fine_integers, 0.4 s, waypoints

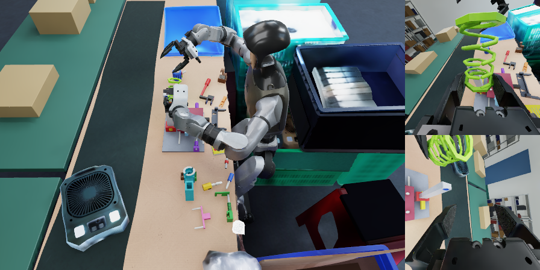R 345 -104 312, 74 53 -41, 54 -12 83, 68. L 332 16 248, 24 -91 -34, -96 -16 -25, 46. Camera 260 737 948, -3 -61 -79, -100 5 0
34529,-10413,31167,15315,18723,15174,6835,33161,1643,24848,15317,-15526,13317,4557

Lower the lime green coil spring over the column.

34529,-10413,31167,15300,18717,15176,6942,35034,-1747,26253,15390,-12160,14899,0
